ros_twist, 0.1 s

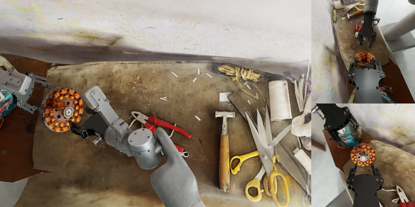R 364 180 111, 33 73 -59, 76 -58 -30, 53. L 395 279 174, -11 -70 -71, -97 23 -7, 56. Camera 148 -46 1325, 22 3 -97, 12 -99 0

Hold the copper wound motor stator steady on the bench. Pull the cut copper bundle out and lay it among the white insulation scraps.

right_twist: {linear: {x: 0.000, y: 0.014, z: -0.016}, angular: {x: 0.00, y: 0.00, z: 0.00}}
right_gripper: {position: 0.052}
left_twist: {linear: {x: -0.001, y: -0.017, z: -0.004}, angular: {x: -0.03, y: -0.01, z: -0.04}}
left_gripper: {position: 0.055}
